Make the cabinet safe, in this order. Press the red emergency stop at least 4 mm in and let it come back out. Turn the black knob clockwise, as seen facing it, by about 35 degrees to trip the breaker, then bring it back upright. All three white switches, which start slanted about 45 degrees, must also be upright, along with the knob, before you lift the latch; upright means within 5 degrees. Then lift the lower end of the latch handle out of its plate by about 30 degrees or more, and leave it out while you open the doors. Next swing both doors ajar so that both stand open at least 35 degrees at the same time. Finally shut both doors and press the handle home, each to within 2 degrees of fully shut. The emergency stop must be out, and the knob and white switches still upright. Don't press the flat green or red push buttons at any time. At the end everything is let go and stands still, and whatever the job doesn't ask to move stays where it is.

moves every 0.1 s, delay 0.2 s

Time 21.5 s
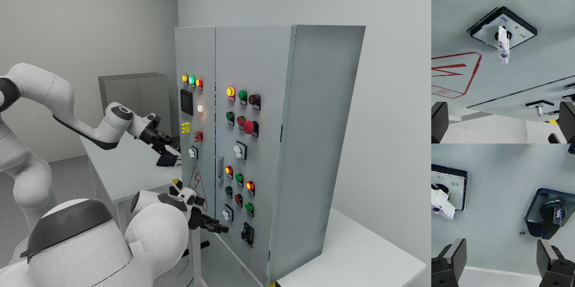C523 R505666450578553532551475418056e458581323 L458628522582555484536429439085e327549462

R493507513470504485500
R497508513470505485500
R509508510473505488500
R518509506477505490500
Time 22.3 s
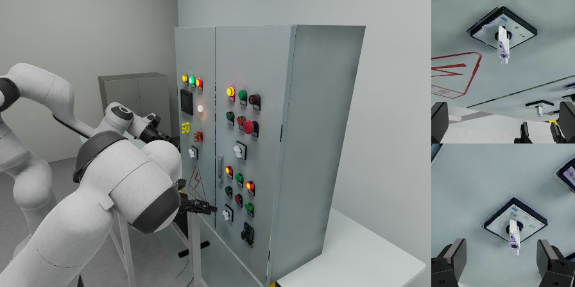C523 R499666471591539516539435435056e459571365 L458628522582555484536429439085e327549462

R519515480490505502500
R515516482491504502500
R514516484491504502500
R514517484491503503500
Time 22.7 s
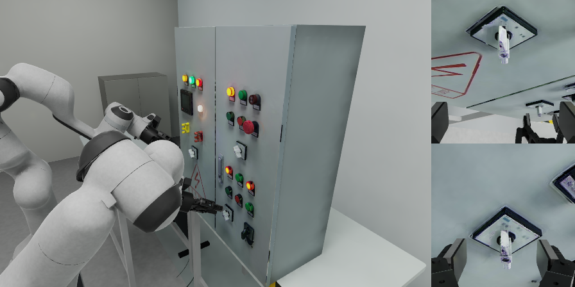C523 R504665471592538513537433435056e459571367 L458628522582555484536429439085e327549462

R514518485492503503500
R514518485492503503500
R511519484492502503500
R509519483492502503500
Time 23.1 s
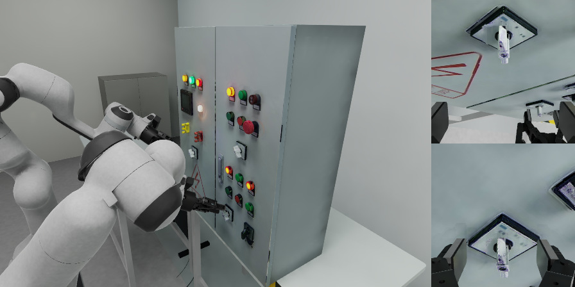C523 R506665472592537512536433435056e459572367 L458628522582555484536429439085e327549462

R507519483492502503500
R506519483492502503500
R506518483492502503500
R506518483492502503500
R507518482492502503500
R507519482492502503500
R507519482492502503500
R506519482492502503500
R506518482492502503500
R506518482492502503500
R506518482492502503500
R500500500500500500500
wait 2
R501505495
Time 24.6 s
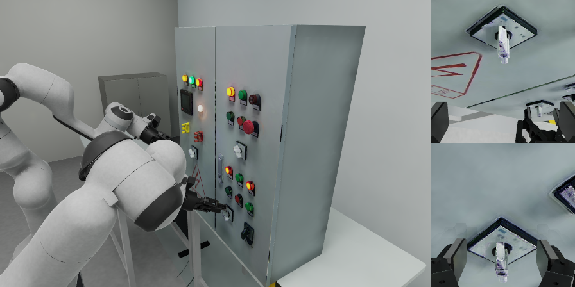C523 R507665473592537512536433435056e459572368 L458628522582555484536429439085e327549462

R503508492
R503509491e501501499
R503508491e501500499
R502507492
